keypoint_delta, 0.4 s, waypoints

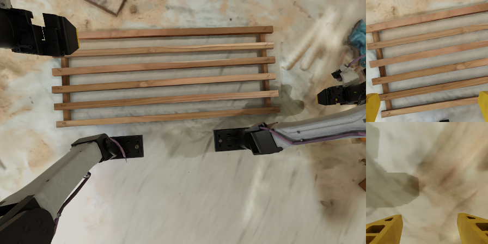R 587 583 112, 0 100 -1, 100 0 7, 52. L -269 311 187, 1 91 42, 100 2 -8, 93. Camera 674, 3 100 4, 100 -3 0

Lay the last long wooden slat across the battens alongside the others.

R500500500496500500505500500 L486481505489496527479494495
